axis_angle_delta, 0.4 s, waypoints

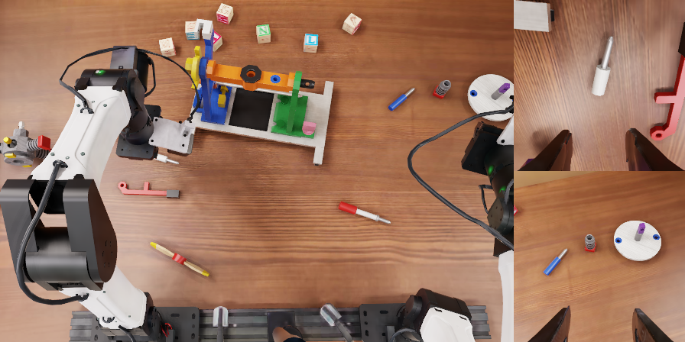R 298 -345 237, 75 -24 -61, -30 -95 0, 40. L 343 254 84, 3 3 -100, -99 13 -2, 36. Camera 37 35 886, 30 0 -95, -1 -100 -1

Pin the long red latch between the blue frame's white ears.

right position: 0.0 0.0 0.0; gripper: 3.9
left position: 0.3 -0.2 -1.7; rotation: -0.14 0.17 -0.98 12.1; gripper: 3.7
